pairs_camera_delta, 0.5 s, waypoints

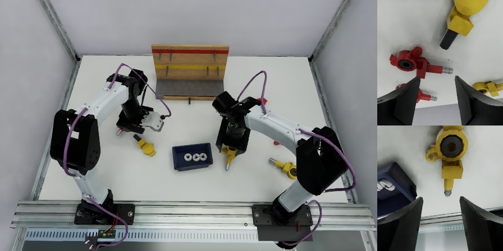R 145 91 936, 1 40 91, 96 26 -12, 54. L -221 -4 983, 4 52 86, -31 82 -48, 53. Camera 938, 0 -50 -87

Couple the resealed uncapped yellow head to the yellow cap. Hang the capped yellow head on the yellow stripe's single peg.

R: position x=+8 y=+10 z=-7 rotation rx=-4.5 ry=+0.4 rz=+1.4 grip=+1 | L: position x=+19 y=+21 z=-10 rotation rx=+1.3 ry=+6.5 rz=+13.8 grip=+1
